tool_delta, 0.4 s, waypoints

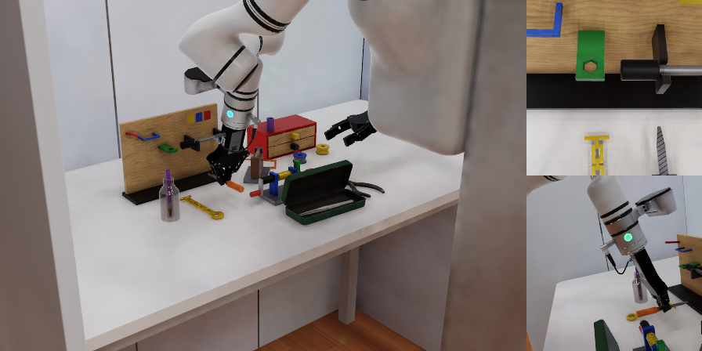R 160 465 1317, -82 33 -46, -44 14 89, 66. L -80 532 1253, -19 95 25, 78 -1 63, 7. Camera 578, 0 39 92, 100 0 0

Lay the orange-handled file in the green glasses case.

R500500500500500500500 L468472469491506533493
